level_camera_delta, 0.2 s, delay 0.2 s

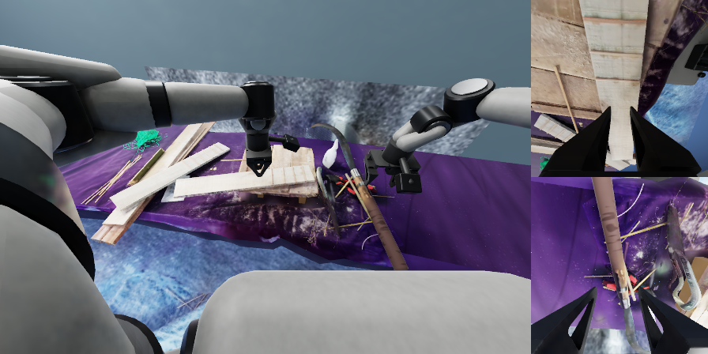R 320 394 363, 2 100 1, -99 2 13, 63. L -23 384 406, 0 100 -1, 9 -1 -100, 29. Base. Camera 504, -1 71 70, 100 1 0

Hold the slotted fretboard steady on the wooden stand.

R500512501500492500495 L501504500500500500499
